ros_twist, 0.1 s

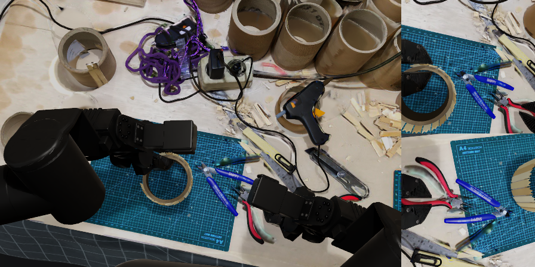R 217 -107 28, 6 30 -95, 98 -20 0, 10. L 270 111 49, 5 -34 -94, -99 -15 0, 13. Camera 158 24 851, 20 4 -98, 18 -98 0

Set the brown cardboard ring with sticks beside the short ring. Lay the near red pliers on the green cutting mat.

right_twist: {linear: {x: 0.001, y: -0.001, z: -0.004}, angular: {x: 0.00, y: 0.00, z: 0.00}}
right_gripper: {position: 0.000}
left_twist: {linear: {x: -0.002, y: 0.003, z: -0.002}, angular: {x: 0.00, y: 0.00, z: 0.00}}
left_gripper: {position: 0.000}
